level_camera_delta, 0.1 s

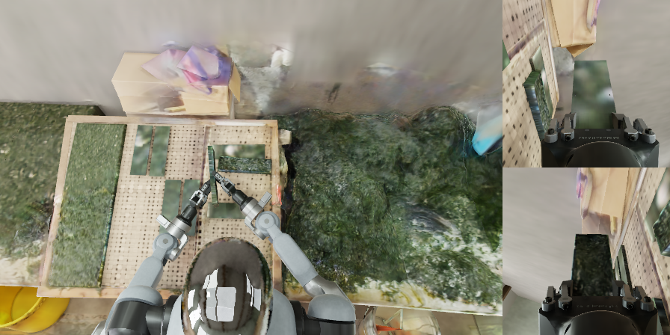R -127 1018 670, -73 -18 65, 4 95 30, 56. L -131 1028 635, 54 -27 80, -4 -95 -30, 53. Camera 1269, 2 82 57, 100 -2 0

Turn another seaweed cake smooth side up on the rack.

R503500499500500500517 L499500500500500500483
